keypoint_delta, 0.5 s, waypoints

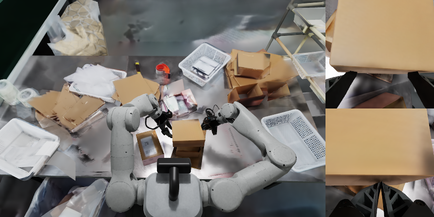R 224 1066 568, -51 86 5, -17 -15 97, 4. L 40 1075 549, 52 80 -31, 1 -37 -93, 82. Camera 1281, -1 83 56, 100 1 0

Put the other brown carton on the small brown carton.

R511511497497498494496498494 L533507503507497501509496501
